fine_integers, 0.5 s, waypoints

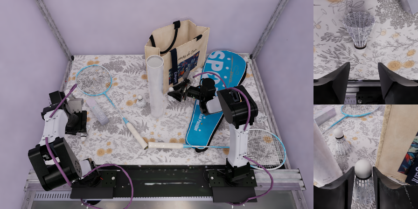R 418 -51 102, 37 93 -3, 93 -37 -6, 31. L 201 386 83, 27 0 -96, 3 -100 1, 47. Camera -178 9 961, 51 1 -86, 0 -100 -2
41831,-5079,10210,-15287,-9747,-14249,3077,20070,38579,8303,31046,419,4227,4690

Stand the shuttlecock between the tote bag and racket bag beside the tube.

41634,-4727,7824,-14741,-10072,-14454,44,19720,39122,7840,31240,588,3984,4636
